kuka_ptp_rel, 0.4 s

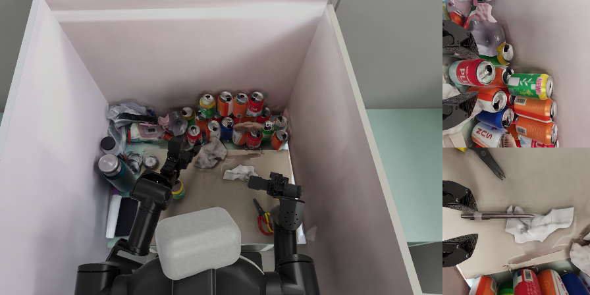R joints 8 -7 -3 -118 77 12 83, 410 -274 58, 40 5 -92, 90 -22 38, 36. L joints -10 6 -18 -109 11 50 5, 583 59 142, 84 -28 -46, -31 -95 0, 56. Camera 35 -42 1292, 40 -2 -92, -2 -100 1

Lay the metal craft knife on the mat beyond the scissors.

R: GRIP(21.7)
L: GRIP(56.1)
